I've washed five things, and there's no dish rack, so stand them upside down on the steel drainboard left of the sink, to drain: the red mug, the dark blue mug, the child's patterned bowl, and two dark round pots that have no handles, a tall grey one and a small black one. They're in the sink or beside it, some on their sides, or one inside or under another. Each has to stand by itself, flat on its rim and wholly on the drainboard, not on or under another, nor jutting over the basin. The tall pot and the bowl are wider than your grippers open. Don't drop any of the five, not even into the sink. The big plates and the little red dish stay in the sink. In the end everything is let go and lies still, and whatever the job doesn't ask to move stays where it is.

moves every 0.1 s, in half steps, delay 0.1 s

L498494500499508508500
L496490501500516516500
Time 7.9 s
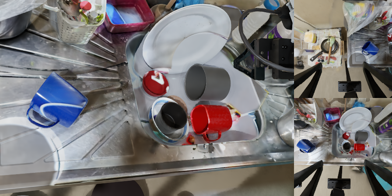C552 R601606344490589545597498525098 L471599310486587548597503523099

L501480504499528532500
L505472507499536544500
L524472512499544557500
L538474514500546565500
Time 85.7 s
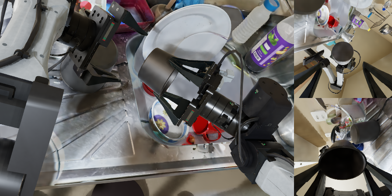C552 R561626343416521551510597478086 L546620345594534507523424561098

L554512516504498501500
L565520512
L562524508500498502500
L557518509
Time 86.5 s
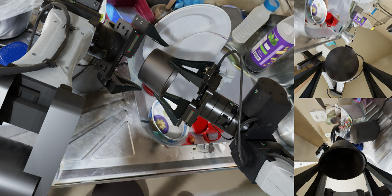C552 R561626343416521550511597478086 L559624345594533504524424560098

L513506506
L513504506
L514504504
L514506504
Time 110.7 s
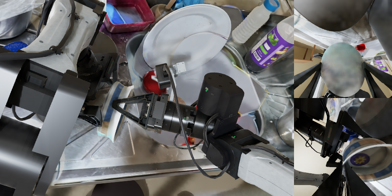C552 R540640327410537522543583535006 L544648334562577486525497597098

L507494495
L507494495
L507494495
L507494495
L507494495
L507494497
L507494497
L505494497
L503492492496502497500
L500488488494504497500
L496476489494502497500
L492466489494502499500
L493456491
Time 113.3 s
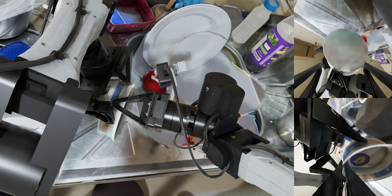C552 R540639328410536523542583536006 L547638331566574484529496596099

R500504498 L484512512499496508500
L491512507
L498510502
R501502496 L502512500
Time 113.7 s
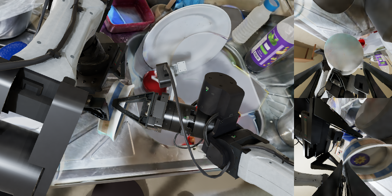C552 R540639328410536523543583536006 L544638333563577486527495596099

R501502496 L502510500
R501502496 L502510500
L502508500
L502504498
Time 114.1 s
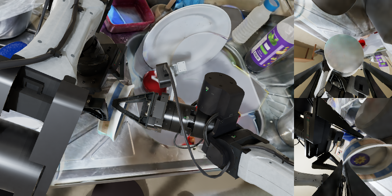C552 R540639328410537523543583536006 L544639333562577485527496596099

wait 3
L504498501502500498500
L506498503507502497500
L508498503509502495500
L510496504509502495500
L511498506511502496500
L511500506511502496500
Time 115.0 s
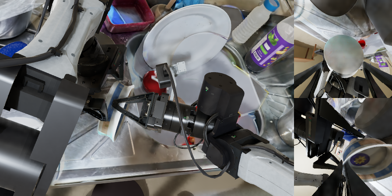C552 R540640328410537523543583535006 L544640333562577485527496596099

L513506506511502496500
L513512506509502495500
L514516504509502495500
L516520502507502495500
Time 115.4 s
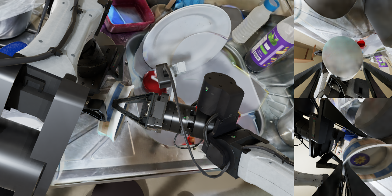C552 R540640328410537523543583535006 L545642333563577486527495596099

L516520499507502497500
L518516499505502497500
L516510499505502497500
L514506500505502497500
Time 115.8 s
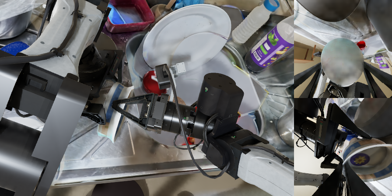C552 R541640327410537522543583535006 L545645333563577486527495596099

L512506500
L510504500
L510504498
L510504498
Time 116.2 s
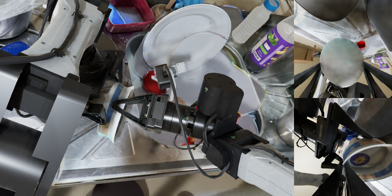C552 R541640327410537522543583534006 L546645333563577486528495596099

R500496502 L510502498
R498494502 L508498499
R497492504 L508494501
R497490506506500503495 L506492501
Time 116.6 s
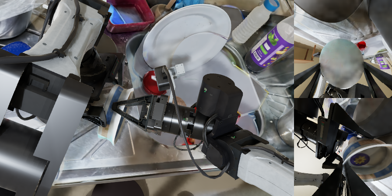C552 R541641327410538522544584533006 L546646333563577486528495596099

R499490506506502503495 L506492501
R497490506506500503495 L506492501
R497490506506500503495 L506492501
R497488506506500503495 L504492501
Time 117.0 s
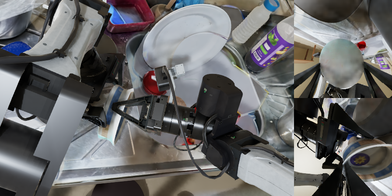C552 R541641327410538522544584533006 L546647333563577486528495596099

R497488504506500503495 L504492501
R497488504506500503495 L504492499
R497490504 L502492498
R498492502 L502494498
R498494502 L502496498
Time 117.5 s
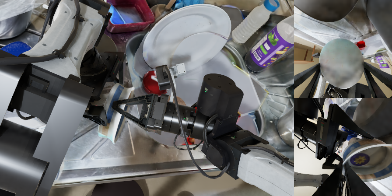C552 R541641327410538523544583534006 L546646333563577487528493596099

R498494502 L503496496
R498494500 L503498496
R498494500 L503498496498500498460
R498494500 L503498496498500498460
R498494500 L503498496498500500460
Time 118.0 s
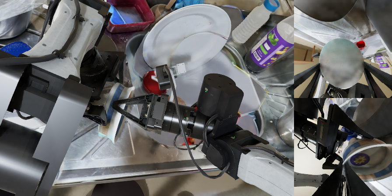C552 R541641328410538523544583534006 L546646334563577488528493596098

R498494500 L503498496
R498494500 L503498496
R498496500 L503498496
R498496500 L503498496
R498496500
R498496502
R498496500
R498496500
R498496500
hold
R498500498500498500531 L503500496
R499502494498496500531
R512514486491496495521
R528540476478498486500 L487504506
